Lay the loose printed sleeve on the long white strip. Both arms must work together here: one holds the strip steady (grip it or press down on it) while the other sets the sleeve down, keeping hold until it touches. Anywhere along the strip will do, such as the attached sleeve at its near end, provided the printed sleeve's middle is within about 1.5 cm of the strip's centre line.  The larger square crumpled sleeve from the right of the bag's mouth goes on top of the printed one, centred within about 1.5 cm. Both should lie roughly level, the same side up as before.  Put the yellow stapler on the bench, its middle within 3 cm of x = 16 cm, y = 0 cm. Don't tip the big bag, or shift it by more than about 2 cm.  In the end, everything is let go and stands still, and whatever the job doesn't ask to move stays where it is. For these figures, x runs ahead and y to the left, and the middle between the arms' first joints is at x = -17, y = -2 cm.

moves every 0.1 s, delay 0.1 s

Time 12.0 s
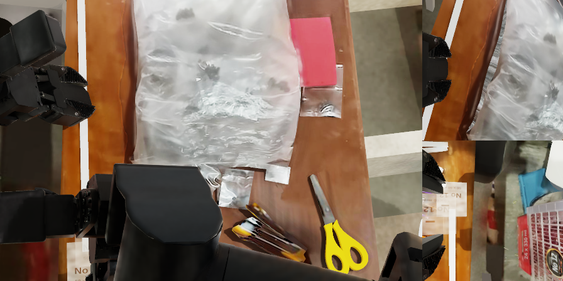C575 R464728278466594498493500600058e552648242 L461732327550585517532500405000e401645243

R490509496500499501490 L498504498
R493506496 L498504498
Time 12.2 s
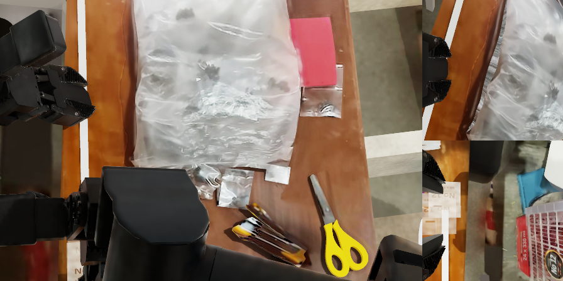C575 R462729277466594498493500600058e550649242 L461732327550585517532500405000e401645243

R497507497 L498504498
R497508498e498498502 L498504498
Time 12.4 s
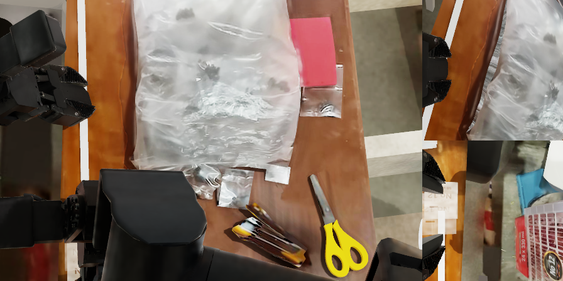C575 R461730277466594498492500600058e549649241 L461732327550585517532500405000e401645243

R498509497e498498502 L498504498
R499508499 L498504498
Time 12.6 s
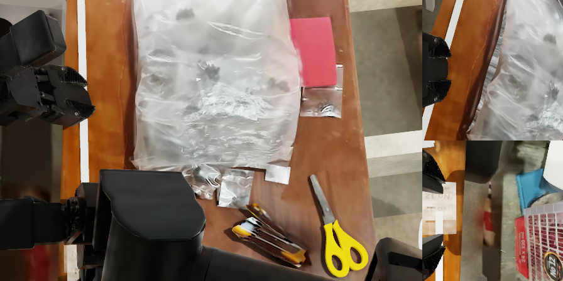C575 R461732277466594498493500600058e549649242 L461732327550585517532500405000e401645243

R499507499 L498504498
R499506498 L498504498
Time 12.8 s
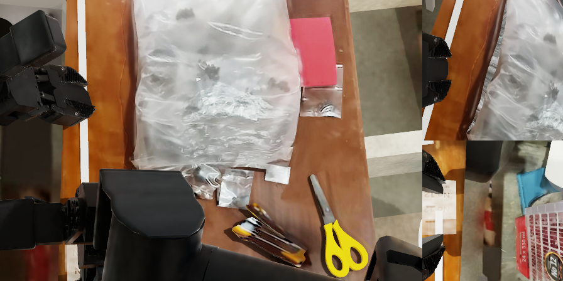C575 R461733277466594498493499600058e549649242 L461732327550585517532500405000e401645243

R498504496 L498504498
R498503496 L498504498
